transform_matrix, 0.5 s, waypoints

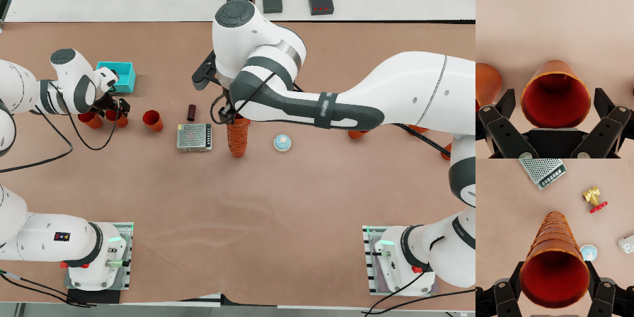R 352 43 330, 0 2 -100, 85 -53 -1, 69. L 481 530 61, 0 0 -100, 1 -100 0, 88. Camera -39 29 1061, 32 2 -95, 1 -100 -1
right matrix: 0.529 0.848 -0.004 0.352 0.848 -0.529 0.016 0.043 0.011 -0.012 -1.000 0.330; gripper: 0.069
left matrix: 1.000 0.015 0.002 0.481 0.015 -1.000 -0.004 0.530 0.002 0.004 -1.000 0.061; gripper: 0.088

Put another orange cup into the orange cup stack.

right gripper: 0.089
left matrix: 1.000 0.014 0.003 0.481 0.014 -1.000 -0.002 0.530 0.003 0.002 -1.000 0.061; gripper: 0.031
